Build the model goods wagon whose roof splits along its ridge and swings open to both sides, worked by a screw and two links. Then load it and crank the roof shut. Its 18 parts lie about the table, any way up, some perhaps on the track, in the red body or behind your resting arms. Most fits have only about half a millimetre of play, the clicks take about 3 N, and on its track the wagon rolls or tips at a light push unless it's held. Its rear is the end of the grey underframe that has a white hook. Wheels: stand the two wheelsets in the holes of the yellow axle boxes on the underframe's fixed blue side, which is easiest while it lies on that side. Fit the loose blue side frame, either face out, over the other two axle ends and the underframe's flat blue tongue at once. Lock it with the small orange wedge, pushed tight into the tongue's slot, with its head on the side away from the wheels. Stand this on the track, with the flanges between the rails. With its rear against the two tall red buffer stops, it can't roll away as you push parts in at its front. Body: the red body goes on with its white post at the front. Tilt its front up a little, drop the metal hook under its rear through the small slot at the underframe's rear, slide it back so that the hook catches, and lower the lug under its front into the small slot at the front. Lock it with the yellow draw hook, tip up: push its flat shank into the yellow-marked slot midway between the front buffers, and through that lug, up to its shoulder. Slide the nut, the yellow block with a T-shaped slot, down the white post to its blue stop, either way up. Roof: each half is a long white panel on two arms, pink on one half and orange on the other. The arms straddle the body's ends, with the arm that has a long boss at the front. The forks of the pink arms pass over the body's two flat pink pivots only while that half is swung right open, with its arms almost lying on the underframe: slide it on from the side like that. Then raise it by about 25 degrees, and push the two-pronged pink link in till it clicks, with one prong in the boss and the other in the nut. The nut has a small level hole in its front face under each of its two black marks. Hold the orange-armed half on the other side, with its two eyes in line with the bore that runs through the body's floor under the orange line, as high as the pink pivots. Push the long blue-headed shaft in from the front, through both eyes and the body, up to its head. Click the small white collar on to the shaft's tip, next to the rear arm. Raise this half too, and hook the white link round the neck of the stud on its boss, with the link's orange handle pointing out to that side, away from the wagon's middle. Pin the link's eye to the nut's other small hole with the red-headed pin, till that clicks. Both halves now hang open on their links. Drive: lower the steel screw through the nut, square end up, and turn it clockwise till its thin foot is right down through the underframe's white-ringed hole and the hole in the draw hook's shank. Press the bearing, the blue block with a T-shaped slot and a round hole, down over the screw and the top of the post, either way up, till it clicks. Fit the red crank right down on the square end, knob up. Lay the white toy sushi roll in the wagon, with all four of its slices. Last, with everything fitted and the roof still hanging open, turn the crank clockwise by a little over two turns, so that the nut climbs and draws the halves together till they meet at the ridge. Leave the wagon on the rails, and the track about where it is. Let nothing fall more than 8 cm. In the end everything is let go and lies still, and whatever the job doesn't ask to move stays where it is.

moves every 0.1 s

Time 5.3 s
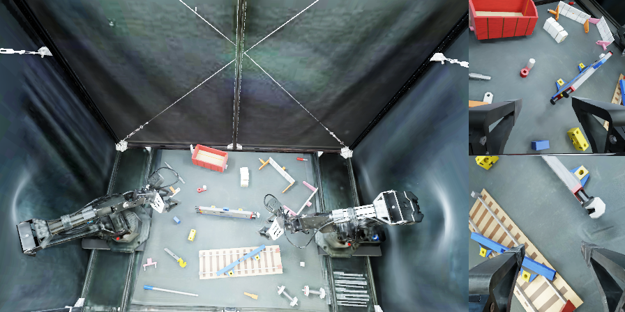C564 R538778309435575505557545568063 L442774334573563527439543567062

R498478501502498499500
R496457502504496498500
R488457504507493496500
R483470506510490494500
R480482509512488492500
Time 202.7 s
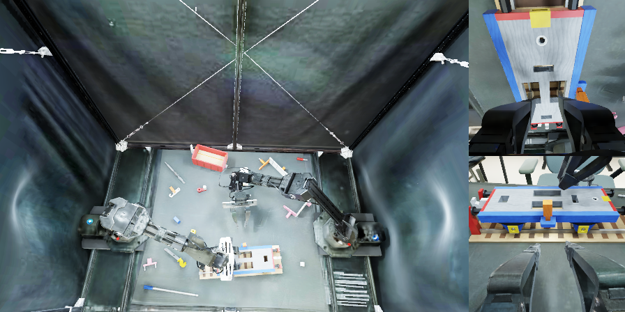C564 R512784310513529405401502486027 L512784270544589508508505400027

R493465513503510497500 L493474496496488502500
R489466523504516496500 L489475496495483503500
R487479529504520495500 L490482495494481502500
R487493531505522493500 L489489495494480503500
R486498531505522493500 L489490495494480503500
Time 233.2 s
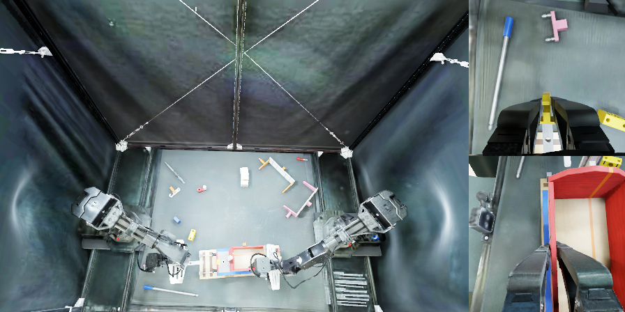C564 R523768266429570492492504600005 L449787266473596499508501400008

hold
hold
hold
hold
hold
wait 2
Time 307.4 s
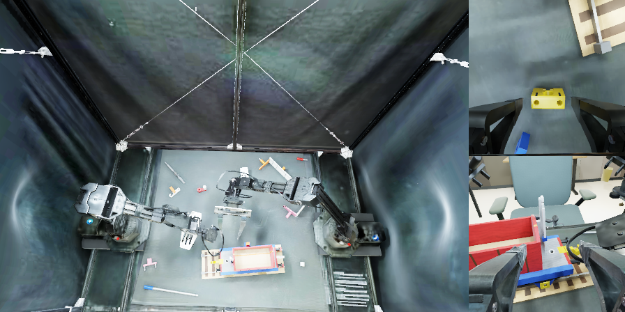C564 R500767298493512401400503508059 L461800303503600497524502597061

R499487498500499504500 L492518498500501503500
R499487498500499504500 L492516499
R499487498500499504500 L492515498
R498486498501499504500 L492513498500502502500
R499487498500499504500 L492512498501502502500
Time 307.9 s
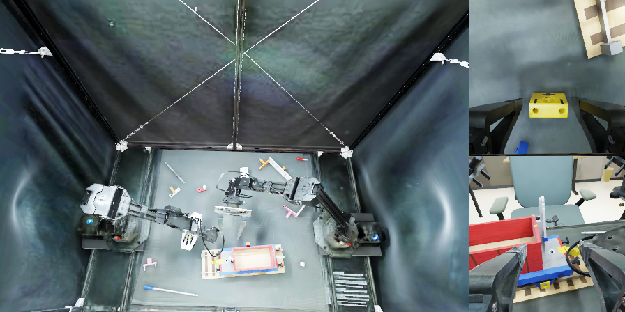C564 R500767298493512401400503508059 L461804303503600497524502597061

R499488499501500504500 L492512498501502502500
R498487499501500504500 L492511498
R499488498500500504500 L491508498500501503500
R499490499500500503500 L491506497500501503500
R499490498 L493504497
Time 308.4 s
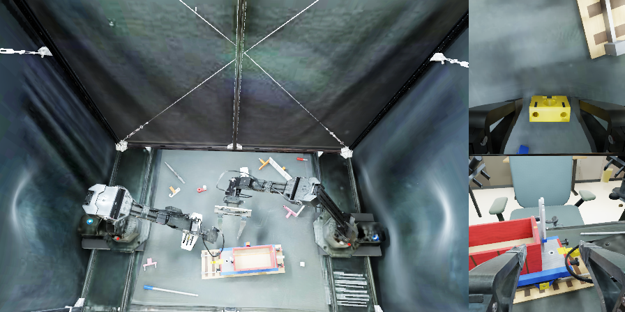C564 R500766298493512401400503508059 L461806303503600497524502597061

R499490499 L495502497500501501500
R499490498 L495502497500500501460
R499490499500499503500 L496502497500501501460
R499490499501500503500 L495501497500501501460
R499490499500500503500 L495501497500501501460
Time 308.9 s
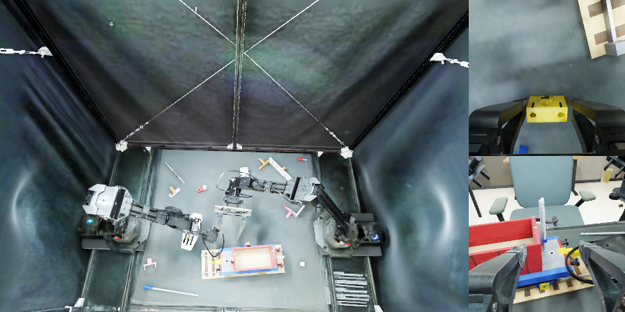C564 R500766298493512401400503508059 L461806303502600497524502597045

R499491499500500503500 L494502497500501501460
R499491498 L495501497500501501460
R499491499 L495502497
R499491498 L494502497
R499491498 L494502498
R499493499 L494502497
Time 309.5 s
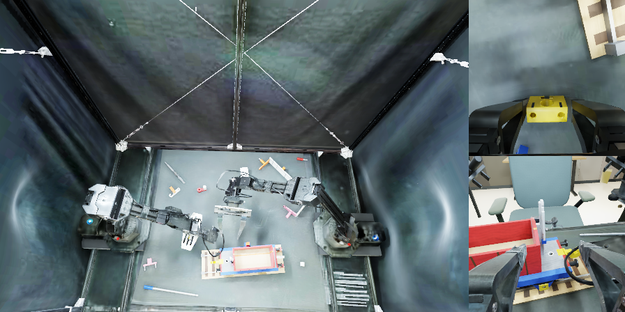C564 R500766298492512401400502508059 L461806303503600497524502597045

R499493499 L495502497
R499493499 L495501497
R499493499 L494502498
R500493499 L494502497
R499493499 L494502497
R499493499 L494502497
R499493499 L495501497
R500494499 L495501497
R499493499 L495501497
R499494499 L495502497
R500493499 L495502497
R500493499 L494502497
R500493499 L494502497
R500494499 L495501497
R500494499 L495502497
R499494499 L494502497
R500494499 L494502497
R499494499 L494502497
R499494499 L490492497
R500494498 L485482497
R500494499 L481474494498502496490
R499494499 L479471491497501492490
R500494499 L486474489495501487490
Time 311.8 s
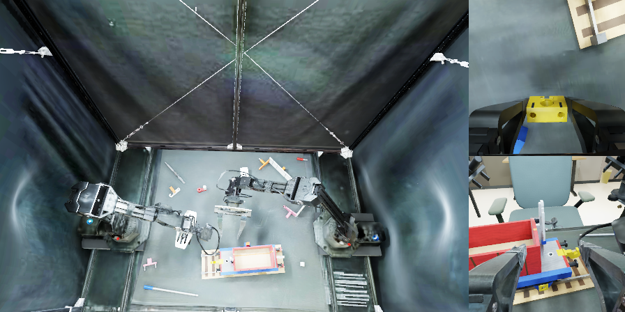C564 R500765298492512401400502508059 L457796303510599495523502597045

R500495499 L493478486494501483490
R499494499 L497483485494501481490
R499494499 L499485485494501481490
R500494499 L500486485493501481490
R499494499 L502485485493500481490
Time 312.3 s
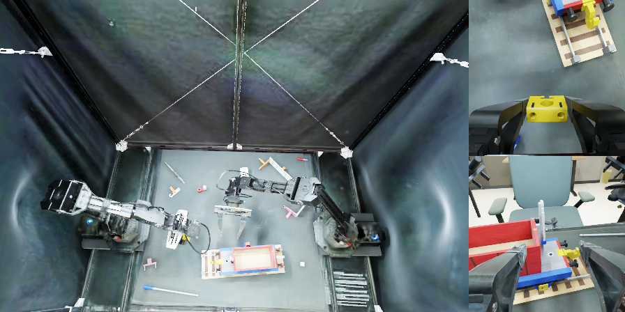C564 R500765298492512401400502508059 L458787299540591486521505598045

R499494499 L503485484494500480490
R500495499 L504484484494501480490
R500494499 L506483482494501481490
R500495499 L507483483494501481490
R500494499 L510482481494501481490
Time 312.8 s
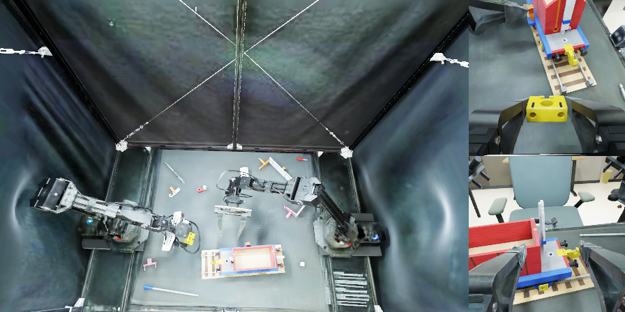C564 R500765298492512401400502508059 L462779294565573480521507597045

R499494499 L512481481493501481490
R500494499 L514479479493500481490
R499494499 L516479479494500481490
R499494499 L520478478495499481490
R500494499 L523478477495498481490
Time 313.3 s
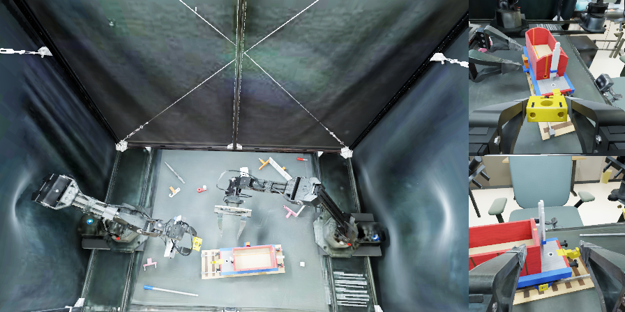C564 R500765298492512401400502508059 L471766287587544476522511597045

R500494499 L525480477496496482490
R499494499 L529479477497495481490
R499494499 L531479478498493481490
R500495499 L531482480499491482490
R500494499 L520489484500494488490
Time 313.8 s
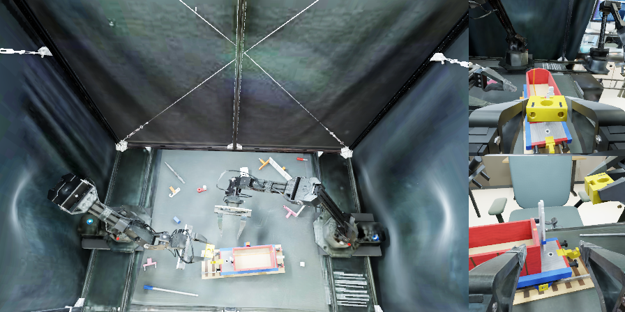C564 R500765298492512401400502508059 L484758279597517485513511598045

R499494499 L518494486502494490490
R500495499 L518497488503492490490
R500494499 L516497487503493490490
R500494499 L513500489503494492490
R499494499 L511502491503496495490
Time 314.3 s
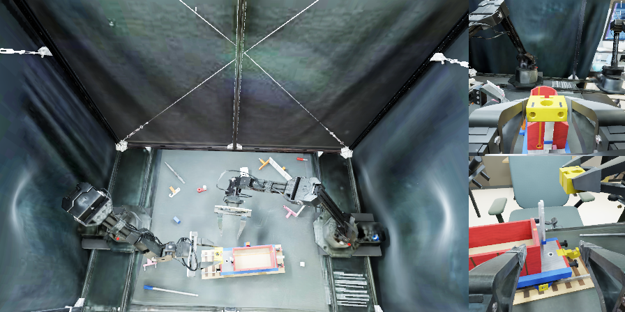C564 R500765298492512401400502508059 L492756277600503498502508600045

R500494499 L509503491503496496490
R500494499 L507503490503497497490
R500495499 L506504490502498497490
R500494499 L506503490502499497490
R500494499 L506504491503498497490
